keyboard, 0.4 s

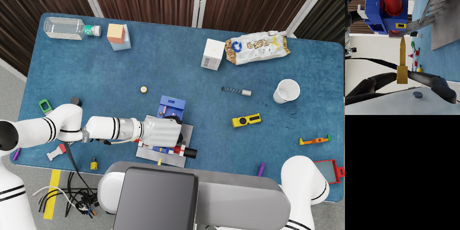R -53 1017 21, -78 1 62, 3 100 1, 15, tips -10 80 127, -8 120 133, -15 88 81, -33 87 76, -52 92 73. L -21 976 164, 8 94 33, 97 0 -23, 78, tips -8 53 139, -8 147 147, 6 89 89, 23 90 84, 42 97 82. Camera 1105, 0 98 21, 100 0 0

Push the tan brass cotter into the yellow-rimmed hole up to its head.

R> a3 r3 w8 x15 L> x45
